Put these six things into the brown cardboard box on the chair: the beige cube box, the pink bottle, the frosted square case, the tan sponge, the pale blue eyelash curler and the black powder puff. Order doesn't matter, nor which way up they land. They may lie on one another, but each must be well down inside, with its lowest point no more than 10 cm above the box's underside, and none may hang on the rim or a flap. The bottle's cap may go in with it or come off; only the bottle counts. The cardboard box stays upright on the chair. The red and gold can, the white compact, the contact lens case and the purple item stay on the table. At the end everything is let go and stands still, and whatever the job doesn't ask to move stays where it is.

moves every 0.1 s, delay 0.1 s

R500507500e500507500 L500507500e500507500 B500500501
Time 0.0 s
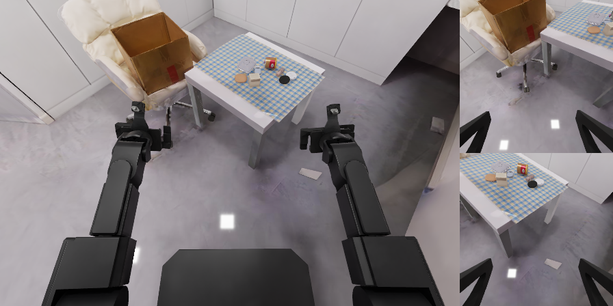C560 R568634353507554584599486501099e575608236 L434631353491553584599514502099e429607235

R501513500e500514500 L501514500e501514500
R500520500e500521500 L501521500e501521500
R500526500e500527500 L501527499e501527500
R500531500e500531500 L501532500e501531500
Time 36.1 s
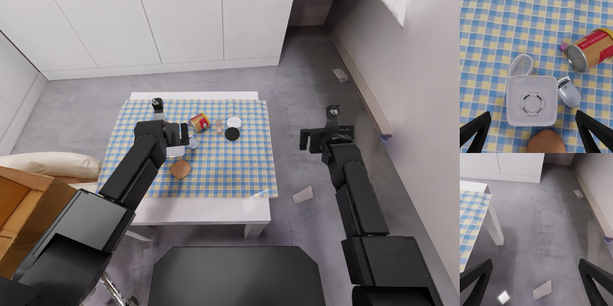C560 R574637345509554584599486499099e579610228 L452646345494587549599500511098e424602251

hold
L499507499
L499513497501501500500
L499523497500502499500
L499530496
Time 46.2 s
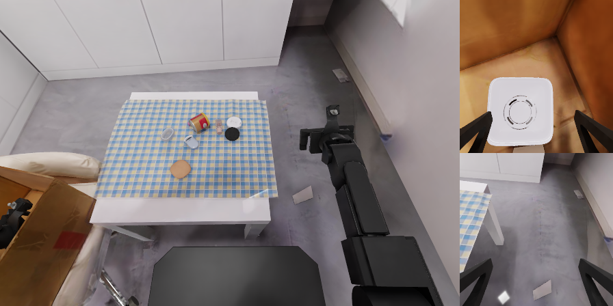C560 R574637345509554584599486499099e579610228 L367664279530587540583496445095e377565217

L492422508503502503500
L500420509503503502500
L504422509502501502500
L516428516503500503494
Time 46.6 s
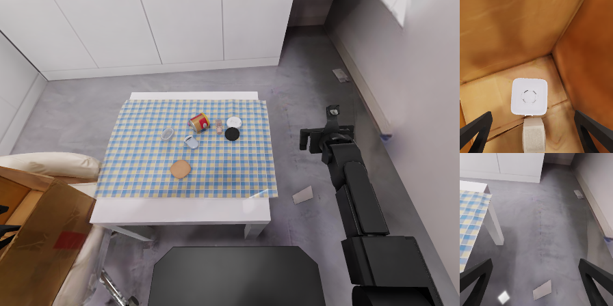C560 R574637345509554584599486499099e579610228 L365637280528586542586497448095e371548206

L527434521503500503494
L547448532504500500488
L555459539505500500488
L567475542505500499488
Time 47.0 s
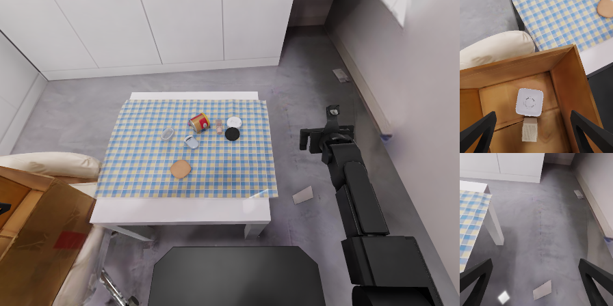C560 R574637345509554584599486499099e579610228 L373616287522587545590500457083e370538200

L571484545505499499488
L576492542503499498488e499525531
L573492542503499499488e504537534
L573494544505497498488
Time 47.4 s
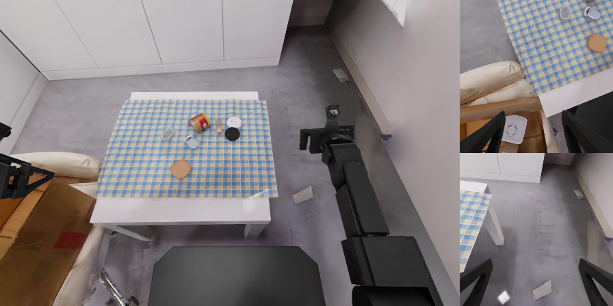C560 R574637345509554584599486499099e579610228 L395612303516585549594502466063e370546208

L575502539505496496488
L575507538504496495488
L571507539504495496488
L568511540504494497489
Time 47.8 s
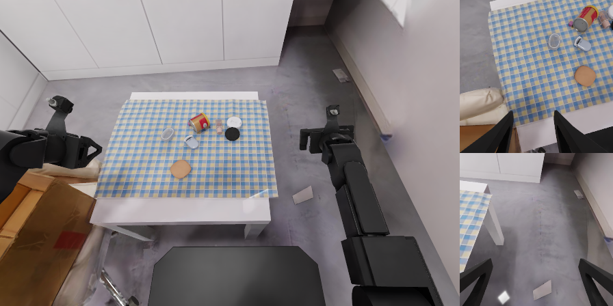C560 R574637345509554584599486499099e579610228 L419615319510583554597504476044e379569223

L567515538504494497494
L563521537503494497500
L558527536501493497500
L555530536500492498500
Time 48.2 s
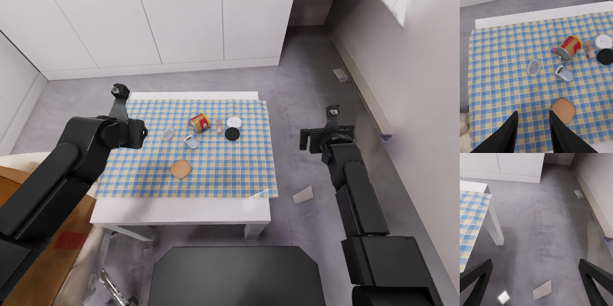C560 R574637345509554584599486499099e579610228 L444620334507579561599503486035e399589240

L555531536500492498500
L555532536500493499500
L553533535500493500500
L549531533499494500500e561511530
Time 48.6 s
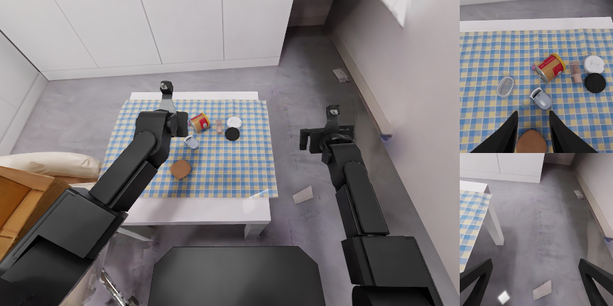C560 R574637345509554584599486499099e579610228 L466630348501577564600501497035e422599254

L546530530498495500500e558506528
L537528526499495499500
L529524524499495501500
L521521519498495501500
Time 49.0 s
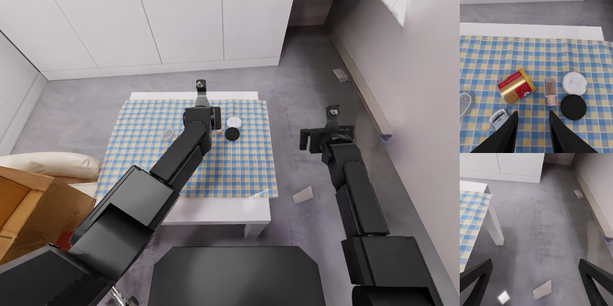C560 R574637345509554584599486499099e579610228 L485638360499576565600500503035e444601265

L520518516498497501500
L513514512
L507512508499498500500
L500508504
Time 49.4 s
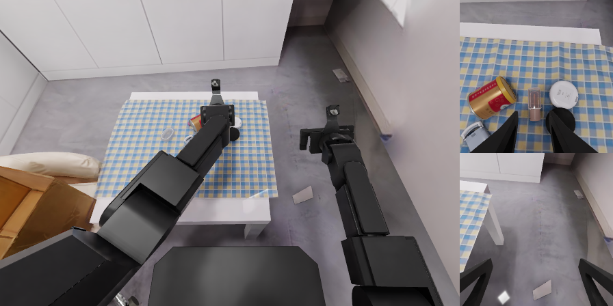C560 R574637345509554584599486499099e579610228 L493643366496576565600501505035e454598271

L499505501
L498502501
L498501502
L498501502
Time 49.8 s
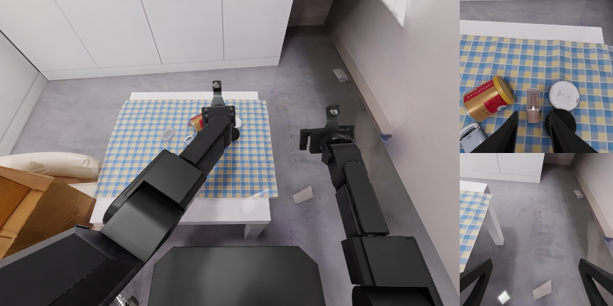C560 R574637345509554584599486499099e579610228 L493645366495576564600501506035e455598272

L498500502
L498500501
hold
hold
L499500502
L499500502
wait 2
L499508504500498500500
L499516506
L500529507498498500500
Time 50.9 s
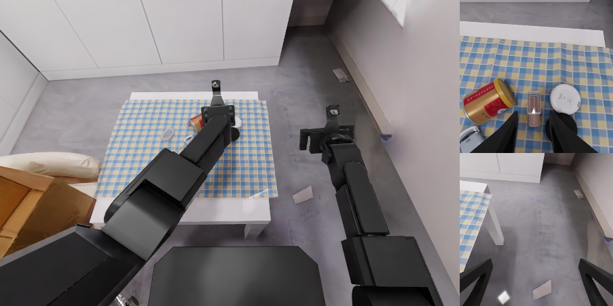C560 R574637345509554584599486499099e579610228 L493646368495575565600500508035e457597273

L498538508498497500500
L496538507497497501500
L495535504496498501500
L494528502496499501500
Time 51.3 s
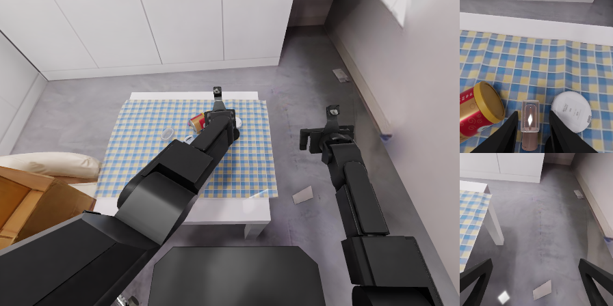C560 R574637345509554584599486499099e579610228 L494656372494575566599499510035e462593278

L494523501497499502500
L496514499
L498509496
L499505497
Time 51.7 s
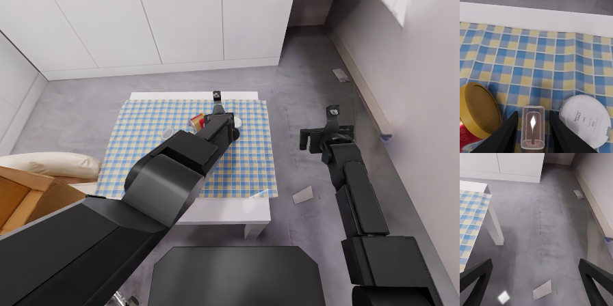C560 R574637345509554584599486499099e579610228 L493662374492576565599501511035e466588283

L498504497
L498504498499500500494
L499503499499500500494e497500502
L498502499500500500488
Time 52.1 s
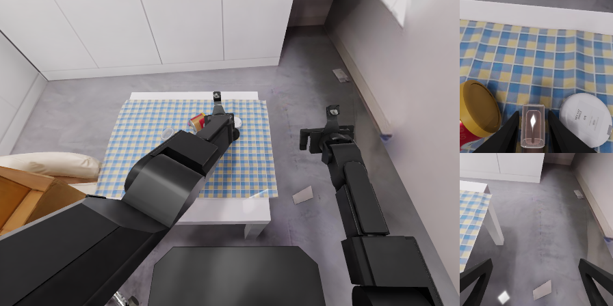C560 R574637345509554584599486499099e579610228 L493662373493577564599500511031e466588283

L497501500500501502488
L495501501500500501488
L495501501501500501488
L496500501501500501494
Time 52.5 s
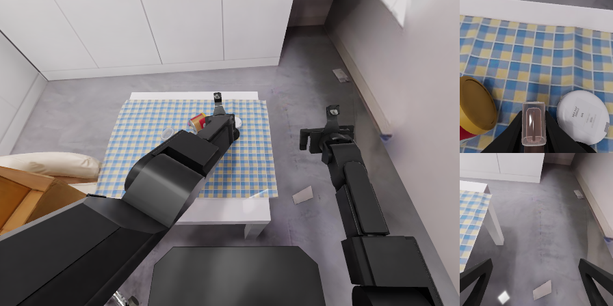C560 R574637345509554584599486499099e579610228 L494663373493577563599499511024e466588284

L496501501500500501494
L495502500500500501494
L496501501501500501504
L496501501
L496501500
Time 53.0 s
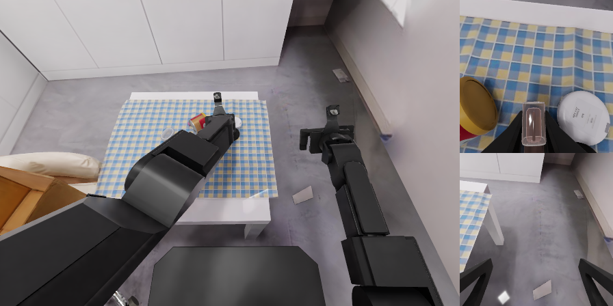C560 R574637345509554584599486499099e579610228 L493663373493577564599500511024e466588283

L496501500
L496501500
L496501501
L496501501
L496502500
L496501500
L496501500
L496501501
L496501501
L496502500
L496501500
L496501500
L497501501
L498501501
L496501500
L496502500
L496501500
L497501500
L496501501
L497501501
L496502500
L496494500
L496486500
L498467504
L492456506503501500500
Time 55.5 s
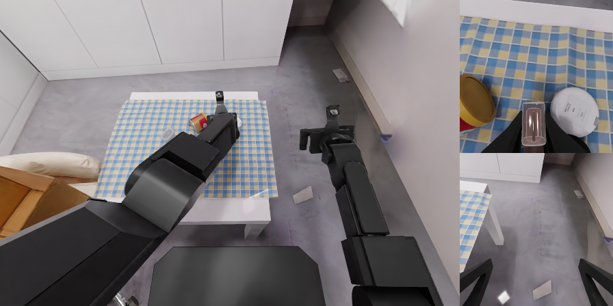C560 R574637345509554584599486499099e579610228 L495660371493579561599500511024e465590282

L485444505505503500500
L483439500505504500500
L470447488505505500500
L459456479505505500500e440511476
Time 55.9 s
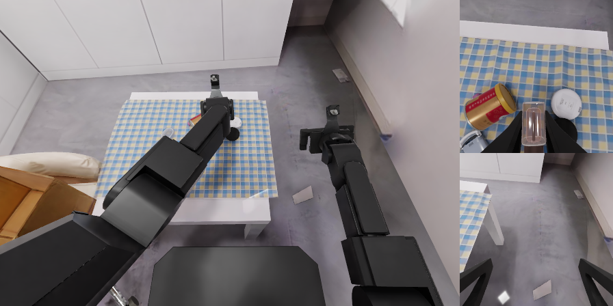C560 R574637345509554584599486499099e579610228 L491642370495579561600500507024e453594276

L446467470504506500500
L442471466503507500500
L442470464503507500500
L443469464503508500500
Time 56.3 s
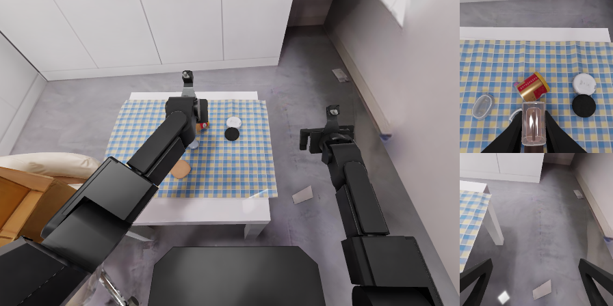C560 R574637345509554584599486499099e579610228 L472631358501579562600500499024e429597265

L442468464504508501500
L440468463503507501500
L441470461502508501500
L440470462503508502500
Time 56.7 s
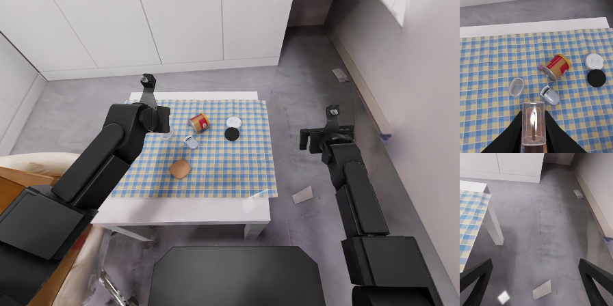C560 R574637345509554584599486499099e579610228 L452622344510578562599498487024e406591249

L438473462503508502500e447465448
L439476461502509502500e451459447
L438481460501508502500
L436483460501508504500
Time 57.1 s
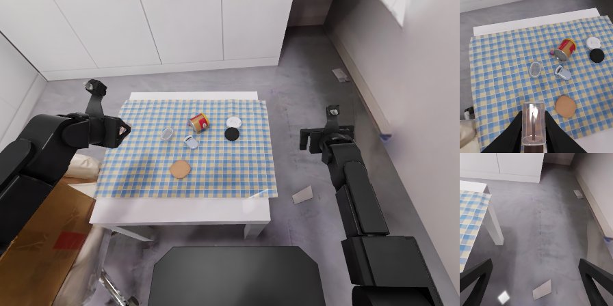C560 R574637345509554584599486499099e579610228 L431613329520577561596496474024e386577230

L436487460501508504500
L436490460500508504500
L434497460498507504500
L429500461498505505500
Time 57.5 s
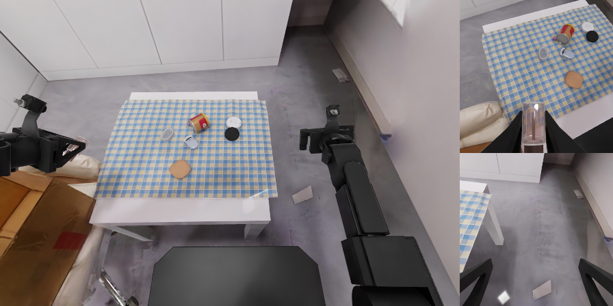C560 R574637345509554584599486499099e579610228 L410608313529574560592497460024e372554213

L430502462498505504500
L431503461498505504500
L432511465499504504500e502490482
L434518468499502503500
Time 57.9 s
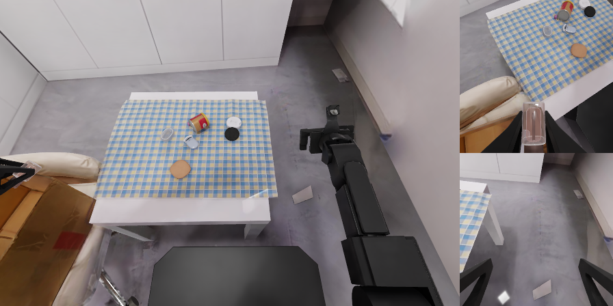C560 R574637345509554584599486499099e579610228 L387609297535576556586499448024e369538204

L445535474499500501500
L454549475498500501500
L472562482497502500500
L482567490498501500500
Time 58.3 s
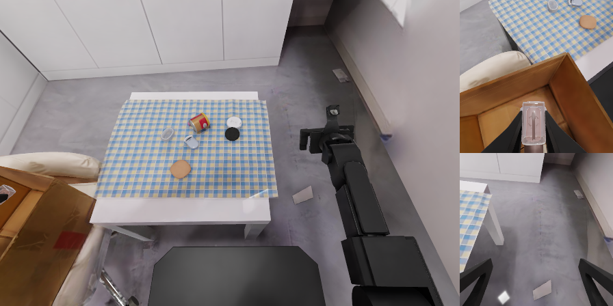C560 R574637345509554584599486499099e579610228 L369622288537576553581502442024e369541205

L492567496499500498500
L497564497
L496555498498497499500
L496548498
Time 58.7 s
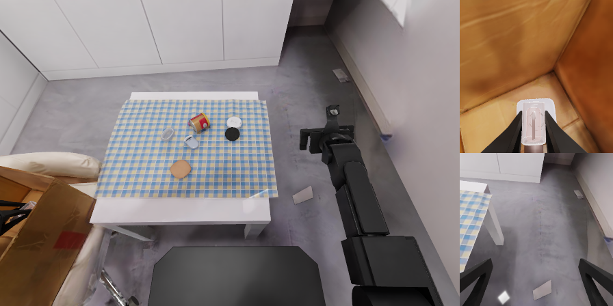C560 R574637345509554584599486499099e579610228 L367646287539576552579501439024e373556215

L496539499
L497534499
L498526498
L498520497
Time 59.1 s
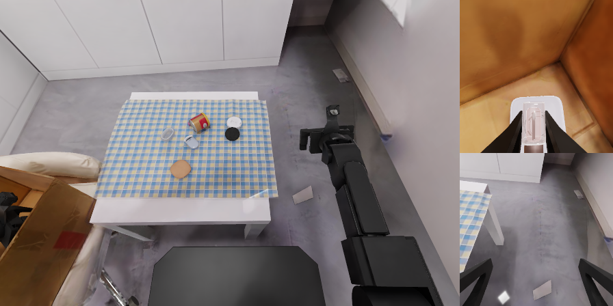C560 R574637345509554584599486499099e579610228 L366660287539576552580500440024e377565223

L498512497499500500514
L499506498499500500513
L499503500499499501510
L500503499
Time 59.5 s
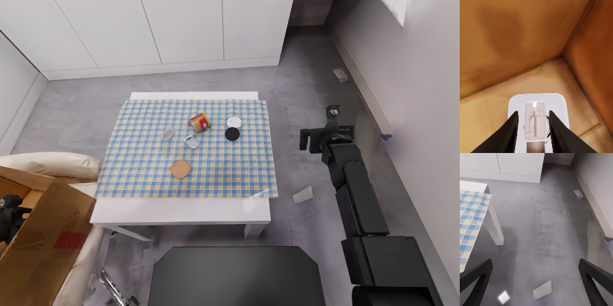C560 R574637345509554584599486499099e579610228 L365663286538577551581500441035e378567226

L502501500
L502502499
L503502499
L503501500
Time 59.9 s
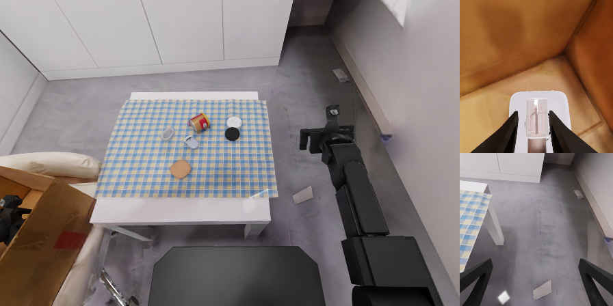C560 R574637345509554584599486499099e579610228 L365663286537577551581500442035e378567226

L503501500
L503501500
L503501501
L503501501
L502501500
L502501500
L502502500
L502502500
L502502500
L502502500
L502502500
L502502500
L502502500
L502502500
L502502500
L502502500
L502502500
L502502500
L502502500
L502502500
L502501500
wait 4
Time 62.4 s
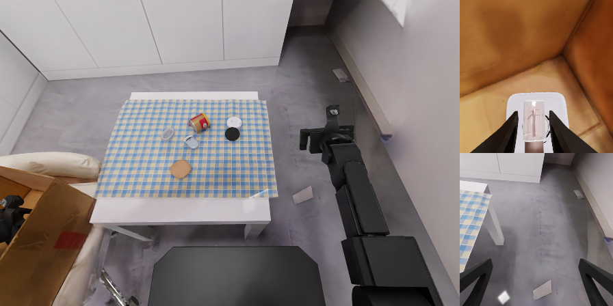C560 R574637345509554584599486499099e579610228 L366664286537577551581500441035e378567225

L499493500
L499485500
L497467500
L493452502
L488433503502503503500
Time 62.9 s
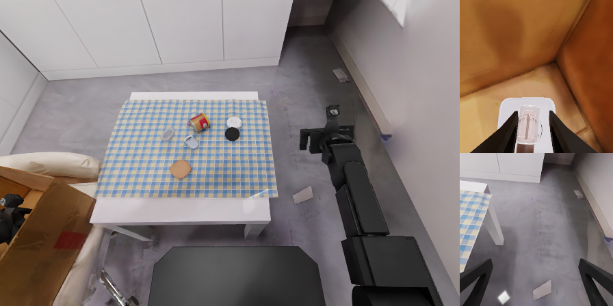C560 R574637345509554584599486499099e579610228 L369658285538577552582497443035e376564219

L491425505502503503500
L500424505501504503540
L507424509501503503540
L521434515501503503538
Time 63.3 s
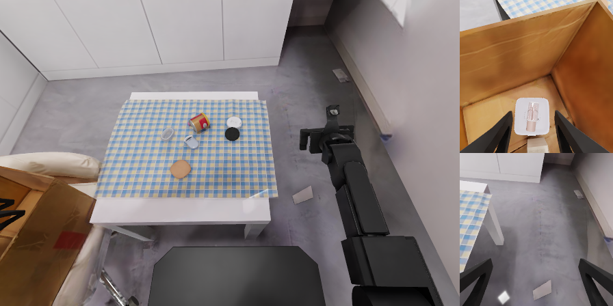C560 R574637345509554584599486499099e579610228 L367632286537576553584497445058e371548208

L533444520501503503518
L551459528502503501508
L561470532502503501500
L570482536502503500500
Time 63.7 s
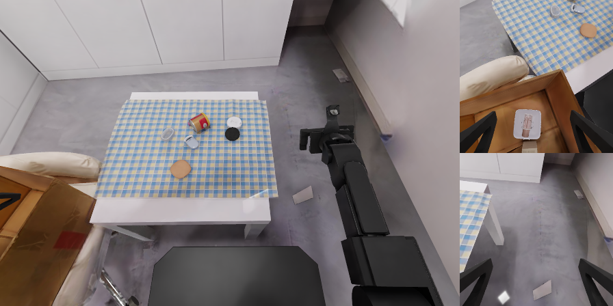C560 R574637345509554584599486499099e579610228 L378614293533578554586499449085e369538203

L573489536502503500500e499518522
L573495535501503500500e502529527
L572496536502501498500
L573505532501500497500
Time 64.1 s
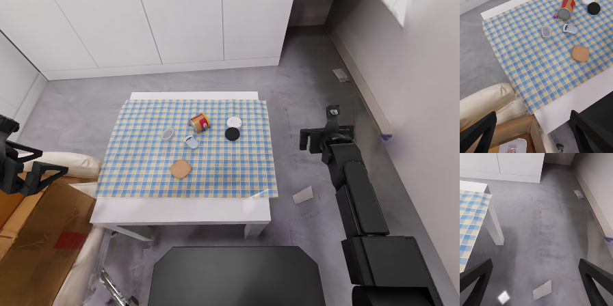C560 R574637345509554584599486499099e579610228 L402611307530578555587501451085e370546211

L572509532502500498500
L571511533502499497500
L569513533502499497500
L567518532501499498500
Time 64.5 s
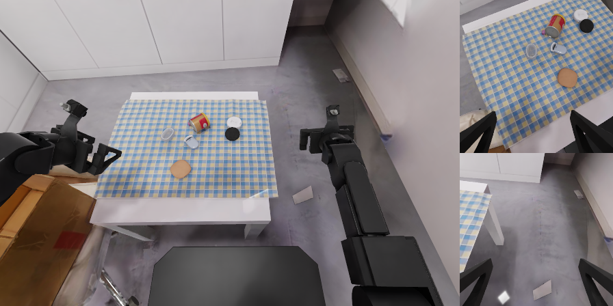C560 R574637345509554584599486499099e579610228 L428616319528578556589501454085e379568223

L564521532501498499500
L561526532500497499500
L557532531499497499500
L556534532499497500500
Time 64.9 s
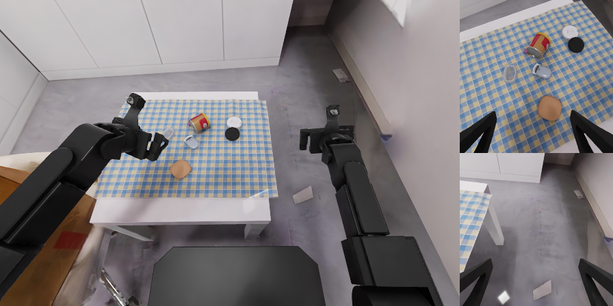C560 R574637345509554584599486499099e579610228 L453623330527576559590501457085e396588237

L555535532498497500500
L556535531498497500500
L554535531498497501500e557519533
L551535528497497501500
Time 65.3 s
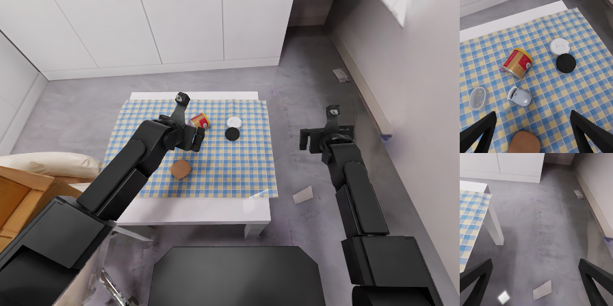C560 R574637345509554584599486499099e579610228 L476633342525575561592500461085e417598250

L547533527497497500500
L538530524498498502500
L531528521498498503500
L526524516498499503500
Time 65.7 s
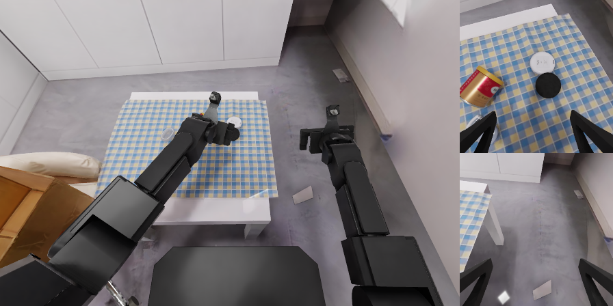C560 R574637345509554584599486499099e579610228 L495642352524575561593499465085e436602260

L523521514498500502500
L514516511
L509513509
L502510505
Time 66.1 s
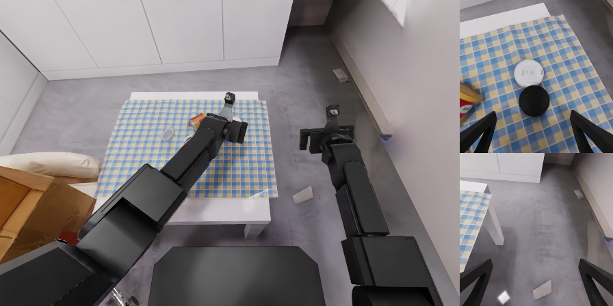C560 R574637345509554584599486499099e579610228 L504648356524576560594498465085e445601266

L500506503
L498503503
L498502503
L498502503
L498502503
L498502503
L498502503
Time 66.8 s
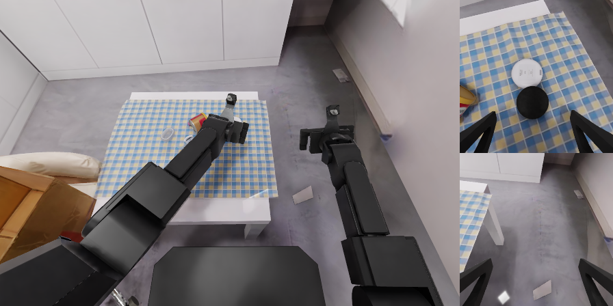C560 R574637345509554584599486499099e579610228 L505649357523577560594498465085e447600267

L498502502
L499502501
L499502500
hold
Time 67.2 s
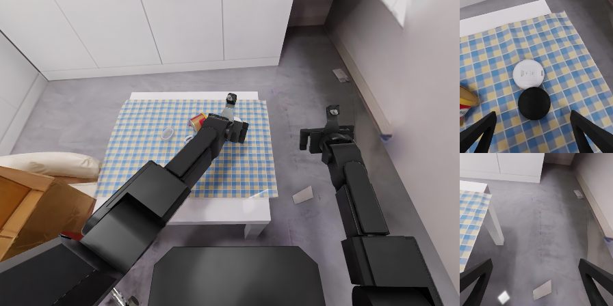C560 R574637345509554584599486499099e579610228 L504650357523577560594499465085e447600268

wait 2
L501507502500497501500
L502512504500494501500
L507521504499493500500
L507526506499492499500
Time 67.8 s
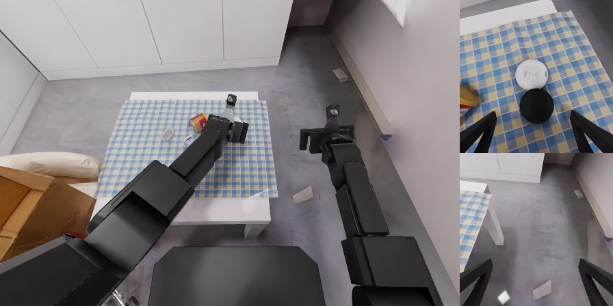C560 R574637345509554584599486499099e579610228 L505652359519576562595501470085e450600269

L502527506498495500500
L499525505497497500500
L496520505
L498516503
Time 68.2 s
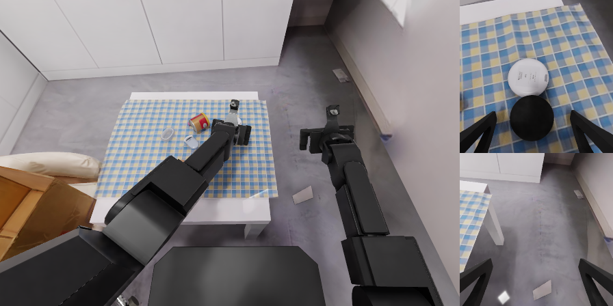C560 R574637345509554584599486499099e579610228 L506660362515576563597501475085e456598272

L500509501
L500505500
L500502500
hold
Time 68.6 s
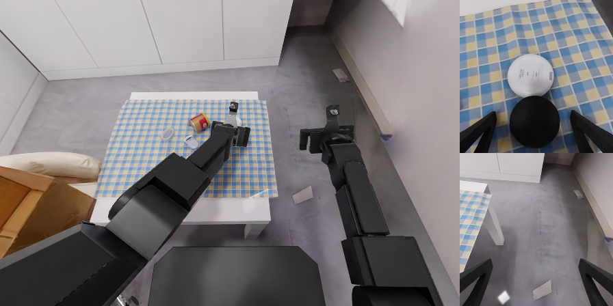C560 R574637345509554584599486499099e579610228 L506663362515577562597502475085e458597273

L501502500
L501503499
L501505498
L502506498
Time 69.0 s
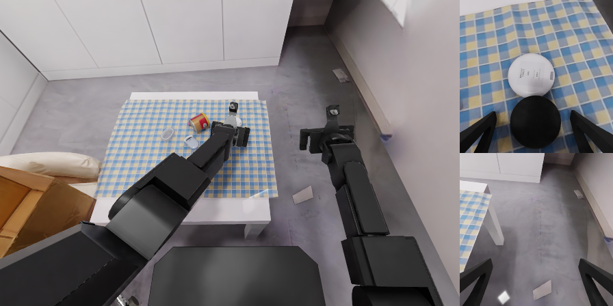C560 R574637345509554584599486499099e579610228 L506663362514577563597502475085e458597273

L501507497
L501506497
L501507496
L500508496
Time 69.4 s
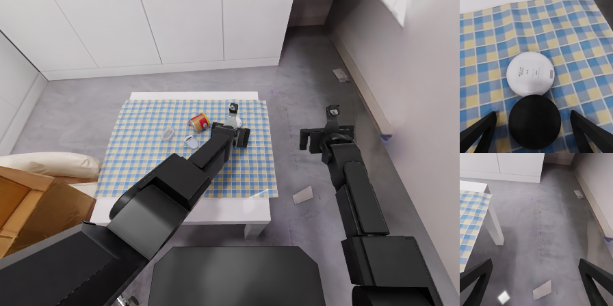C560 R574637345509554584599486499099e579610228 L506664362515576563597502475085e458597273

L500510495e498499503
L500500500500500500500
L500500500500500500500
L498500501
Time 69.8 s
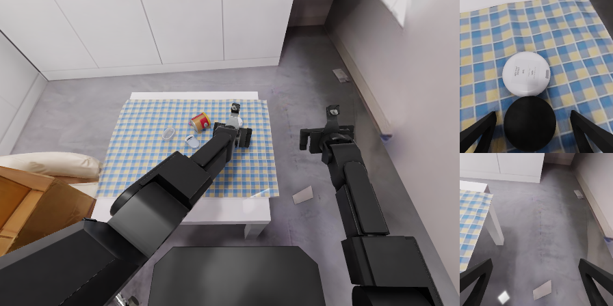C560 R574637345509554584599486499099e579610228 L508664362516576563597500475086e459596275

L497501500
L495501500
L496499501
L496499501500499499495
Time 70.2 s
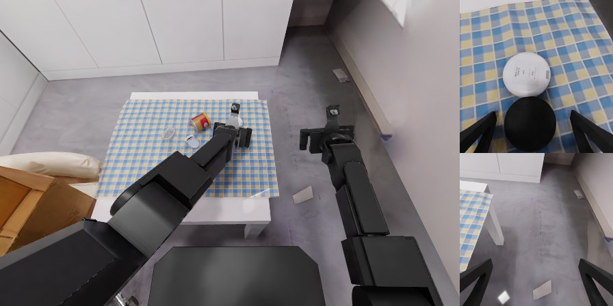C560 R574637345509554584599486499099e579610228 L508664362516576563597500476086e459596275

L496499502500499499495
L496500501500499499492
L496500501500499499492
L496500501500499499492
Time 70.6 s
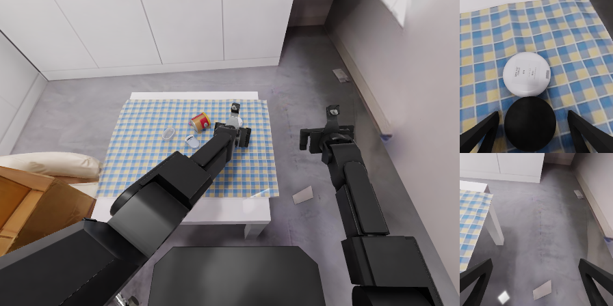C560 R574637345509554584599486499099e579610228 L508664362516576563597500476077e459596275

L496500501500499499492
L496500501500499499492
L496500501500498499492
L498500500500499499492
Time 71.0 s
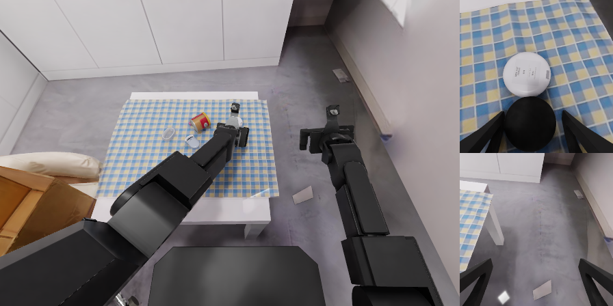C560 R574637345509554584599486499099e579610228 L508664362516576563597500476064e459596275

L499500500500500499492
L499501500500500500492
L498501500500499500492
L498501500500499500492
